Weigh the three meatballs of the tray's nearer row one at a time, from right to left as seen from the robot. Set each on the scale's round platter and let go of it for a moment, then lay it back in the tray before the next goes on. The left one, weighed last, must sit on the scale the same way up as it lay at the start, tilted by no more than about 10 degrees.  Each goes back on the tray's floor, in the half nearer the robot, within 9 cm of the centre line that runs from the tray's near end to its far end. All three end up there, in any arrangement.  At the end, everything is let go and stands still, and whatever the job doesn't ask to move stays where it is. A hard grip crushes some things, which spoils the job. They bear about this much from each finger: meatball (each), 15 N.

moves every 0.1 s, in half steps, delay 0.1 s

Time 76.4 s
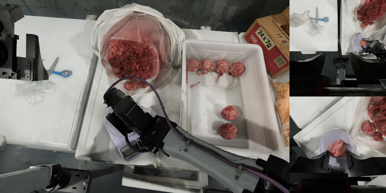C568 R474655293446569547566500575054 L420598308508588546599498486087

R498496500
hold
hold
hold
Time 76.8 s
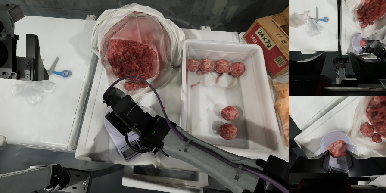C568 R473654294445568548566500575054 L420598308508588546599498486087

hold
hold
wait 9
R502504500
R500510500
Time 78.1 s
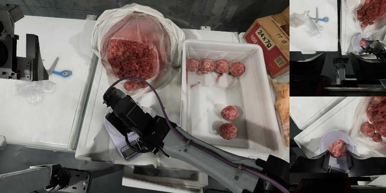C568 R474655293445568548566500575054 L420598308508588546599498486087

R500512500
R498508500500500500525
R496506501500500500525
R497504503500500500516
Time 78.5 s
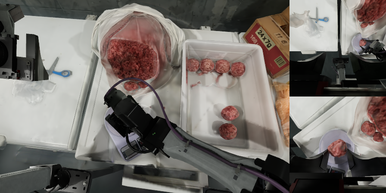C568 R474656293445568548566500575070 L420598308508588546599498486087

R500506502
R502508500
R502508500
R502508500
R502508500
R502508500
R502508500
R502508500
R502508500
R502508500
R502508500
R502508500
R502506500
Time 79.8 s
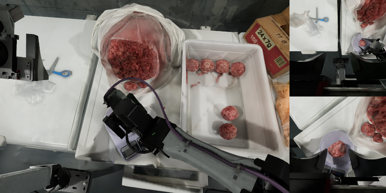C568 R473656293445568549566500575078 L420598308508588546599498486087

hold
hold
hold
R500500500500500500495
R500500500500500500495
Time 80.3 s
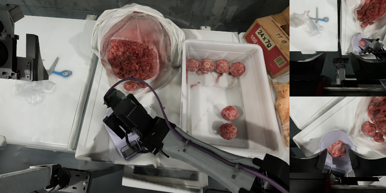C568 R473656293445568548566500575077 L420598308508588546599498486087

R500500502500500500493
R500498500500500500493
R500498502500500500493
R500498500500500500493
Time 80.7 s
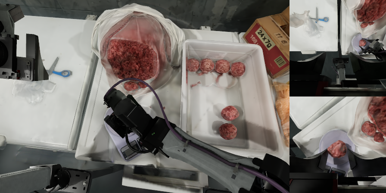C568 R474657293445568548566500575068 L420598308508588546599498486087

R498498502500500502493
R498498502500500502493
R500498502500500502493
R498498500500500500493
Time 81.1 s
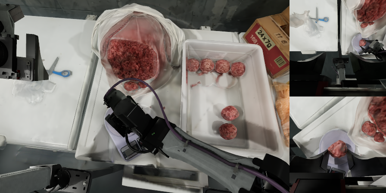C568 R474657293445568548566500575059 L420598308508588546599498486087

R498498500500500500493
R498498500500500502493
R500498502500500500493
R500498502500500500494
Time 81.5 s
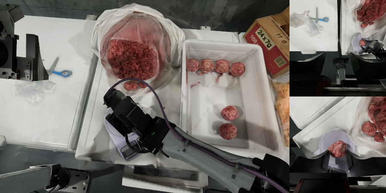C568 R474657293445568548566500575055 L420598308508588546599498486087

R498498500500500502495
hold
R498498500500500500506
R508474492503500505500
R517448486509500512500
R540408477512500516500
R559368471517500521500
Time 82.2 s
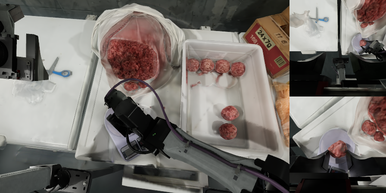C568 R475656292445568548566500575054 L420598308508588546599498486087

R575344479517502521500
R593354486512506516500
R603404494505510505500
R603452492500512498500
